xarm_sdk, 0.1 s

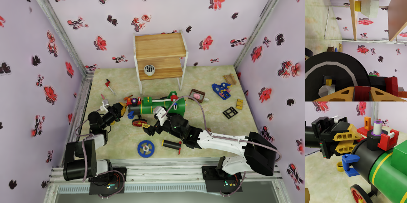R 235 70 220, 55 81 -22, 82 -57 -4, 93. L 328 210 184, 70 -71 -2, 2 -1 100, 13. Camera -129 44 961, 53 1 -85, -1 -100 -2
right.set_servo_cartesian([234.5, 70.3, 220.1, -168.9, -77.1, 44.4])
right.set_gripper_position(850)
left.set_servo_cartesian([327.9, 210.2, 184.1, 91.2, 0.5, 44.7])
left.set_gripper_position(116)

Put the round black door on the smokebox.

right.set_servo_cartesian([234.4, 70.4, 220.3, -168.8, -77.2, 44.3])
left.set_servo_cartesian([328.4, 205.4, 184.3, 91.1, 0.5, 45.3])
left.set_gripper_position(0)
